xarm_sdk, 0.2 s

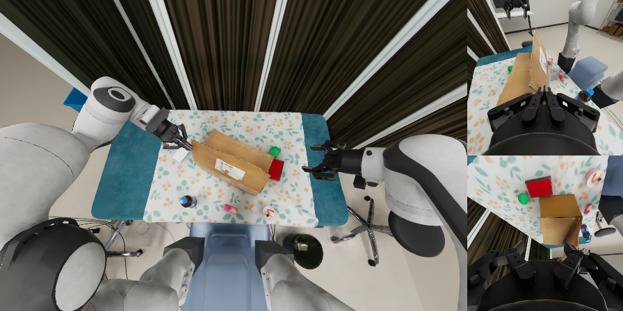R 447 -279 345, 33 63 -71, -88 47 0, 85. L 494 185 291, -34 -72 -61, -90 44 -1, 1. Camera 249 -12 842, 36 1 -93, 5 -100 1
right.set_servo_cartesian([447.1, -279.2, 345.1, 179.7, 45.0, -118.0])
right.set_gripper_position(847)
left.set_servo_cartesian([493.5, 185.3, 291.4, -178.9, -52.4, -116.8])
left.set_gripper_position(13)

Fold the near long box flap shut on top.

right.set_servo_cartesian([447.0, -279.1, 345.0, 179.6, 45.0, -118.1])
right.set_gripper_position(850)
left.set_servo_cartesian([518.5, 170.6, 285.4, -179.6, -52.3, -116.5])
left.set_gripper_position(0)
